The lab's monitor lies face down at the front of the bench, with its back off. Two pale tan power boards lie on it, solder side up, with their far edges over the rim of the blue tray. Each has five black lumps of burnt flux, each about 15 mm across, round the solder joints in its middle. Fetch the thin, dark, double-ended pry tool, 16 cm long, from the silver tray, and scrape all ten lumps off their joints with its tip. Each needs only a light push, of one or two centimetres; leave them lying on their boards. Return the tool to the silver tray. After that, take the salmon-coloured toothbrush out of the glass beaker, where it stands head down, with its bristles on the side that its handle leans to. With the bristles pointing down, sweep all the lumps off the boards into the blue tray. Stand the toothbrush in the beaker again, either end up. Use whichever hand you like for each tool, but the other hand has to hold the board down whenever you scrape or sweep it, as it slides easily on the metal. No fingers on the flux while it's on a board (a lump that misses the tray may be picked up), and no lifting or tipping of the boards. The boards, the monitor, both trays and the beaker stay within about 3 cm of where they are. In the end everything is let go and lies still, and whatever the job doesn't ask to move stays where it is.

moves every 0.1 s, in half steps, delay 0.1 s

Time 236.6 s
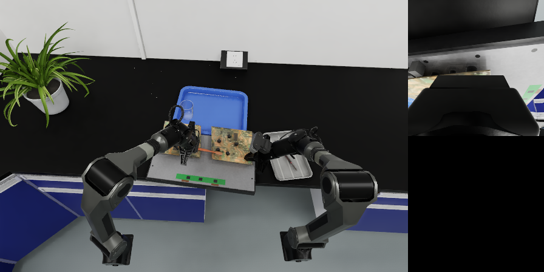C555 R545706363441577523466502406000 L488705371517593531478535409007

R504518493 L508490562
R504518493 L509488566
R504516493 L509486566
R504516493 L509484564
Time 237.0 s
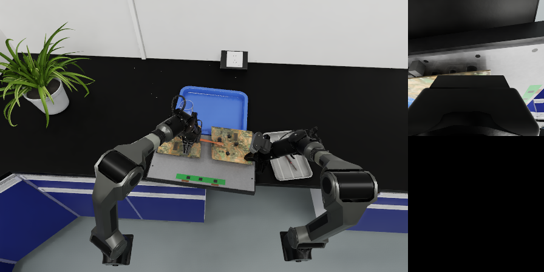C555 R545706363441577523466502406000 L489705383517593532478535409007

R504518493 L509482564
R504518493 L509478564
R504516493 L509476564
R504516493 L510474554
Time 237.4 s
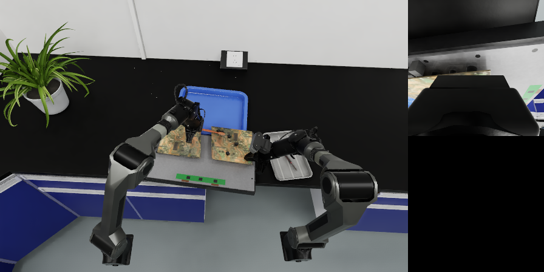C555 R545706363441577523466502406000 L491705395516594531478534409007

R504518493 L508472545
R504518493 L503454523503502497493
R504516493 L501434506506502493493
R504518493497500493500 L502440467507504496493
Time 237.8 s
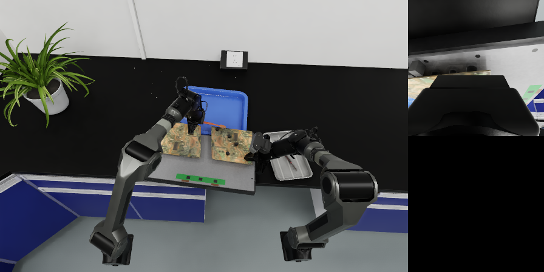C555 R545706363441577523466502406000 L493704403516594530478533408007

R504518493 L507452436507508496493
R504516493 L507462426505508495493
R506516493 L515468419510510494493
R506518493 L516472417512508495493
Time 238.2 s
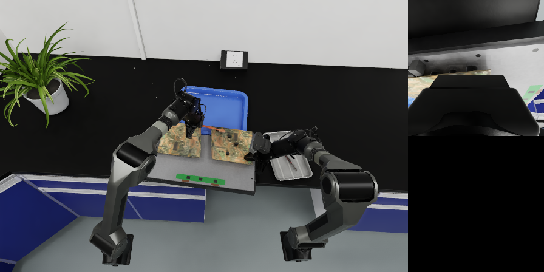C555 R544706363441577523467503406000 L492701395517594530475533409007

R506518493 L515476421514508493493
R506516493 L513476421514508493493
R506516493 L513480419514508493493
R506516493 L512482425512508495493
